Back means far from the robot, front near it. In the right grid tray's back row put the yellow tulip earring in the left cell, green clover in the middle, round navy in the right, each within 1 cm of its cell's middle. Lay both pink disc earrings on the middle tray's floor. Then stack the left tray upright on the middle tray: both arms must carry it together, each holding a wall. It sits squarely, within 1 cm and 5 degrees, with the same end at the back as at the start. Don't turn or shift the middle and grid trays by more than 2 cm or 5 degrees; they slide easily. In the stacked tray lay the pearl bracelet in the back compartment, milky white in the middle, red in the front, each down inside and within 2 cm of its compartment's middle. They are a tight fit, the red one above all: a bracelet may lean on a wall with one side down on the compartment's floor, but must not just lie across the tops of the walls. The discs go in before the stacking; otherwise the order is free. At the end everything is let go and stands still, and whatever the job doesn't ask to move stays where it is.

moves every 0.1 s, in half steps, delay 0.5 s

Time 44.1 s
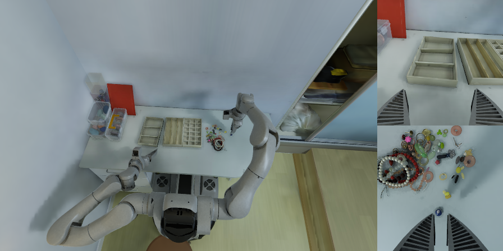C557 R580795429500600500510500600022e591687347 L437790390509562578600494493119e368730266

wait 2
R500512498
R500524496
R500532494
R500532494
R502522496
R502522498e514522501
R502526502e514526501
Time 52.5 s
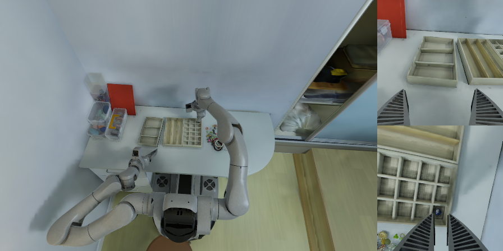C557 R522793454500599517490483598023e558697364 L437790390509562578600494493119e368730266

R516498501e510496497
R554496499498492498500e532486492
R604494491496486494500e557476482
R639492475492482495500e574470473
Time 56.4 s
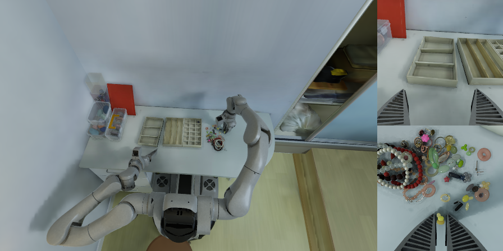C557 R571804434502600501467500594016e587694353 L437790390509562578600494493119e368730266

R502500500500500500508
R502488500
R500476500
R498470502
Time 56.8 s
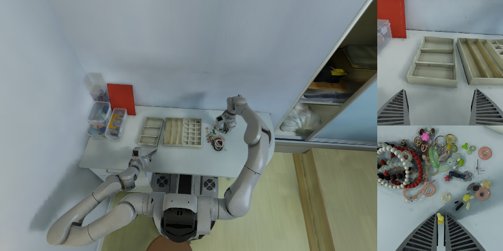C557 R571805434502600501467500595012e588694353 L437790390509562578600494493119e368730266

R498468504500492500500
R496468502500486500500
R498472504500486500500
R498472504500486500500
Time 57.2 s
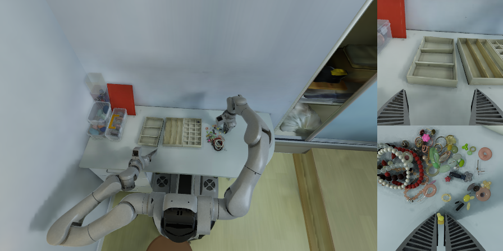C557 R571804433502600501467500595012e588694353 L437790390509562578600494493119e368730266

R500470502500482500500
R500474502500484500500
R500482504502494502500
R500492502
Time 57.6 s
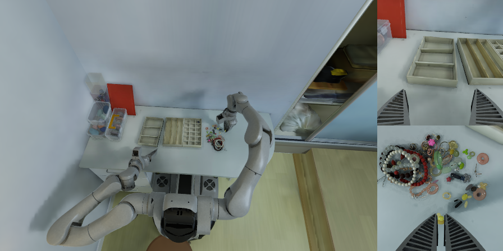C557 R571798433502600500462501593012e588692353 L437790390509562578600494493119e368730266

R500496502
R502498504
R502498504
R502498504
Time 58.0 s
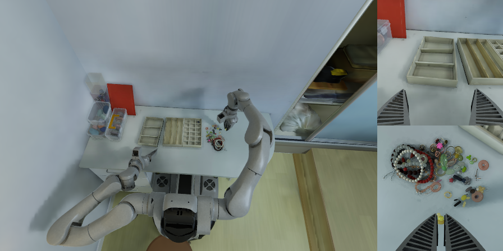C557 R571794433502600500453501588012e588692352 L437790390509562578600494493119e368730266

hold
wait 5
R485498511502500498500e488500507
R441492544508500497500e461498522
R375488578518500497500e426500539
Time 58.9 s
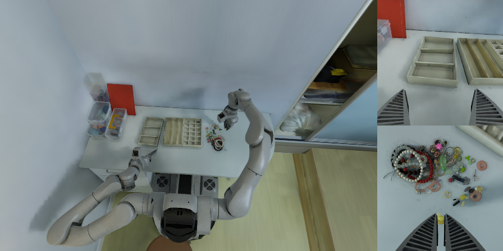C557 R571793434501600501453500588012e587692352 L437790390509562578600494493119e368730266

R315492590522500499500e397504547
R280502578522500501500e377514548
R265514555520498501500e368522540
R275522524516498503500e374528528
R314526502510498503500e397526517
R381522491e432520508
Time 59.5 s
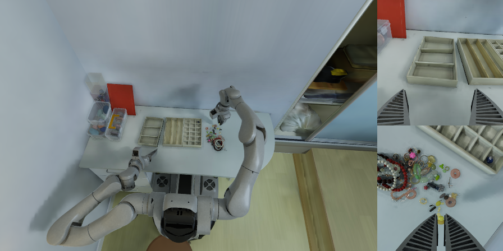C557 R555790445503599510454493588012e578692357 L437790390509562578600494493119e368730266

R445514489e470510502
R481508491
R492506493
R492506493
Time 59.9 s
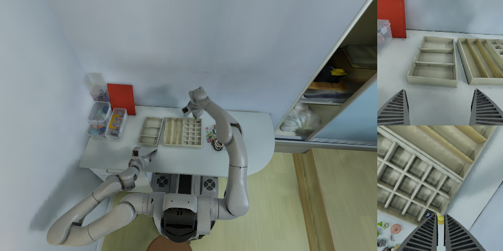C557 R512791456502597524454479586012e556695363 L437790390509562578600494493119e368730266

R494504492
R494504492
R494504494
R496502494
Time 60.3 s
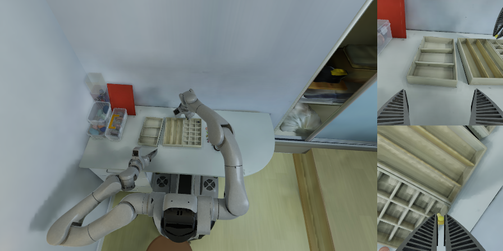C557 R502793456501597526454478586012e548697364 L437790390509562578600494493119e368730266

hold
hold
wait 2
R500506502
R500512500
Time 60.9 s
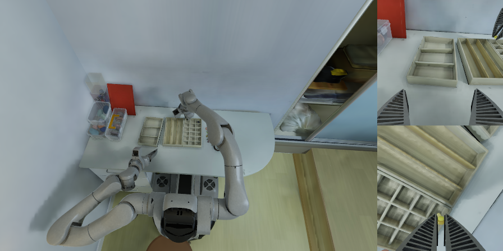C557 R501794455501597525454478586012e548697364 L437790390509562578600494493119e368730266

R500518500
R502518500
R502512500
R504510502
R504510502
R504508502502500500514
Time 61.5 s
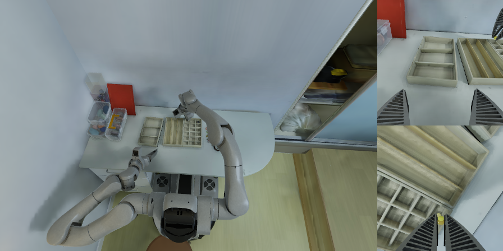C557 R501795455501597525454478586012e548698364 L437790390509562578600494493119e368730266

R504504502502500500506
R506500504
R506500504
R504500504
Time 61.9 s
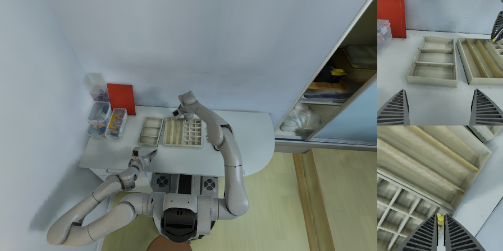C557 R500796454501597525454478586012e548698365 L437790390509562578600494493119e368730266

hold
hold
R500496500
R500490500
